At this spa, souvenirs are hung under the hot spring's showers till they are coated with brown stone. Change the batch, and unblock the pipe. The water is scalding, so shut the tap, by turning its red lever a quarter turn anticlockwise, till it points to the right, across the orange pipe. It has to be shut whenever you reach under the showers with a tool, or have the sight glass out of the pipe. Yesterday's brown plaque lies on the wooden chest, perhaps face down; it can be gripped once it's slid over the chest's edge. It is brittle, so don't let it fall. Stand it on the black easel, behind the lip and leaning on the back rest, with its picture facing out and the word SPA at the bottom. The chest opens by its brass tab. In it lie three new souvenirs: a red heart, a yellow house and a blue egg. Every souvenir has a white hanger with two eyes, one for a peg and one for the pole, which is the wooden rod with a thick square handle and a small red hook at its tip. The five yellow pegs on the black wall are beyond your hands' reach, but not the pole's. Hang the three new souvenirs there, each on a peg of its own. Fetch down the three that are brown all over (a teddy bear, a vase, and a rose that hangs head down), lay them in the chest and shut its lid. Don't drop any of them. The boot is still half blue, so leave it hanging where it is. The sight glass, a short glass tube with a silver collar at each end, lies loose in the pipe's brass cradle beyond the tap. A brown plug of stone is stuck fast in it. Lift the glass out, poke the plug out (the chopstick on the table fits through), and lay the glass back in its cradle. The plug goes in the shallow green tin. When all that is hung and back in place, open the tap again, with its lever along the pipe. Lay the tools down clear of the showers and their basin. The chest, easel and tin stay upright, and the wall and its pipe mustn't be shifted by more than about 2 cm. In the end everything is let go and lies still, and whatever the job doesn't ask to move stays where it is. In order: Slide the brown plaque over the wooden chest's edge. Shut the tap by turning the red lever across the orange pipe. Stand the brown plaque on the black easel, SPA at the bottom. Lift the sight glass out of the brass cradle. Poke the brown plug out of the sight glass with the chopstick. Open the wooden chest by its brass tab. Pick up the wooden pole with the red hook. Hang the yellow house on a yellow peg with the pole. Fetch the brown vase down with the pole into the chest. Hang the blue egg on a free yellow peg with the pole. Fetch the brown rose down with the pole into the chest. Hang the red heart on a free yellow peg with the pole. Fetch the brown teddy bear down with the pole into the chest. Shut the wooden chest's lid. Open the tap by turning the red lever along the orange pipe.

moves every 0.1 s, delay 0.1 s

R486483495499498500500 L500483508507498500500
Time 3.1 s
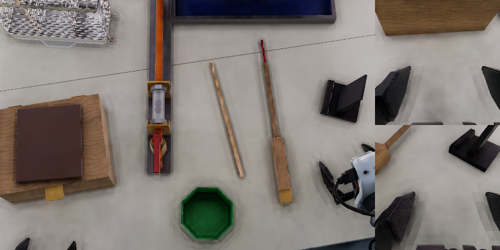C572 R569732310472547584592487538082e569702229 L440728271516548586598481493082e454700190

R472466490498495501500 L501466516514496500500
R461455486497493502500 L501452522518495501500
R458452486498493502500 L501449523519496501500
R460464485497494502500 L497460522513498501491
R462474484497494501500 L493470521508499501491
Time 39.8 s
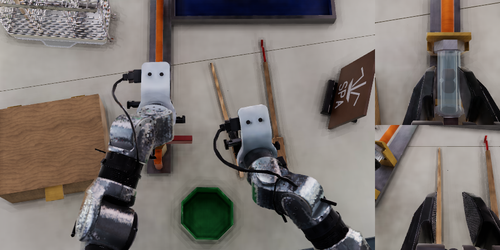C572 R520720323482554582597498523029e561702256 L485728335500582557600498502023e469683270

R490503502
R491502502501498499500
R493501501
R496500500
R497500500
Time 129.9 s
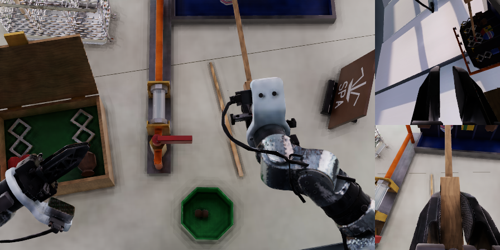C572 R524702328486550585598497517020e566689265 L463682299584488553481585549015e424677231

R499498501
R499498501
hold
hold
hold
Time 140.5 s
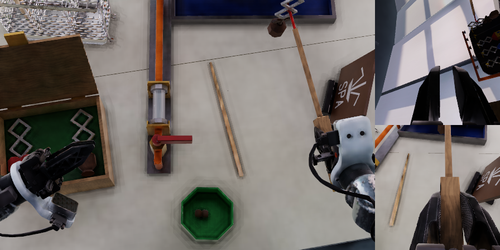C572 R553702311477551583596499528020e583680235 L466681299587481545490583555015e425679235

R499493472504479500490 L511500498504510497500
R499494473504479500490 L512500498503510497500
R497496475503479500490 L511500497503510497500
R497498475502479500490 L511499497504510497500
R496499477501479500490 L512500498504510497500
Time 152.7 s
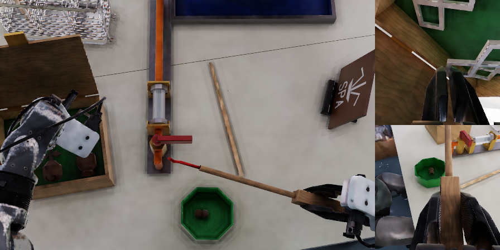C572 R544703283411541522522496597020e584675228 L437719323480590540446524419004e437673259

L499506500
L500506501
L500508501
L499507500
L499504500
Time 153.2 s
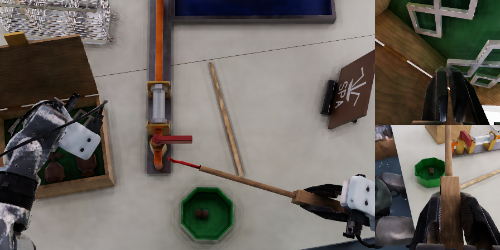C572 R544703283411541522522496597020e584675228 L437722323480590540446524419004e437674259

hold
hold
hold
hold
hold
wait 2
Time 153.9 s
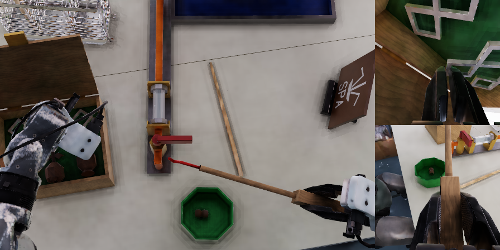C572 R544703283411541522522496597020e584675228 L437722324480589540446524419004e437675259

L500501499499500500514
L500500499499500500513
L501490497499500500509
L504480495
L498478493
L491479492502500500500
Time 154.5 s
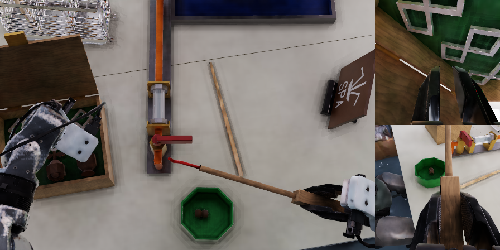C572 R544703283411541522522496597020e584675228 L436720322478590538446521418015e436674258

L484488492
L485495494502500500500
L489500496
L488499497501499500500
L490499498
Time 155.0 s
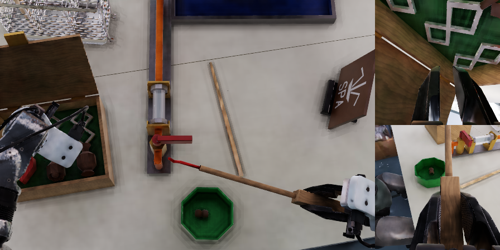C572 R544703283411541522522496597020e584675228 L429718319477589539446522418015e433672255

L490499498
L490499497
L490499497501499501500
L490499497
L492499498
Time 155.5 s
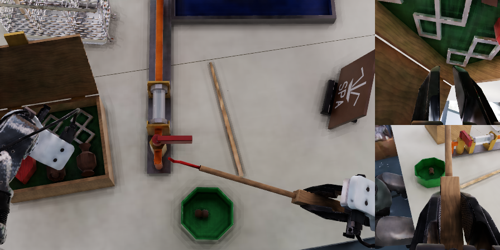C572 R544703283411541522522496597020e584675228 L426718318476589539447522418015e432672254

L496499499
L497498500
L498498500
L498498500
L499498500
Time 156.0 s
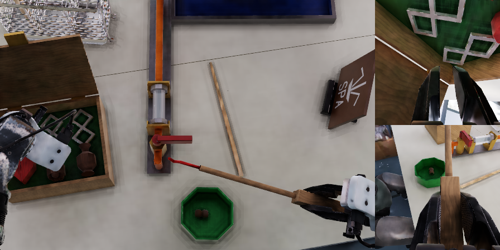C572 R544703283411541522522496597020e584675228 L425718317476589539447522418015e432672253

L499498500
L499498501
hold
hold
L501499501
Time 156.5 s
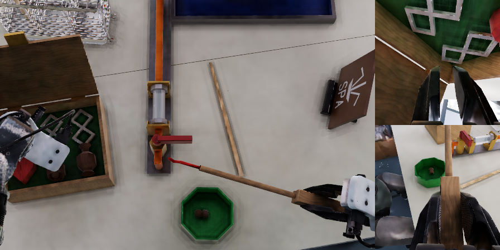C572 R544703283411541522522496597020e584675228 L424718317476589539447522418015e432672253

L501499501
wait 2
L499506504
L497511506
L496514506499500500500
L494512503
L497510503
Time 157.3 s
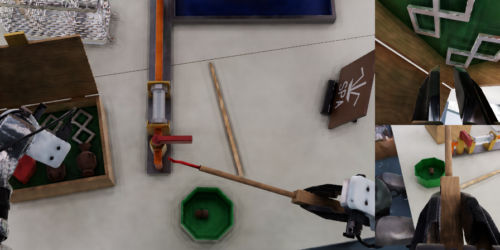C572 R544703283411541522522496597020e584675228 L424721320477589540448523418015e433673255

L496509502
L497510502
L497510502
L497510502
L498508501
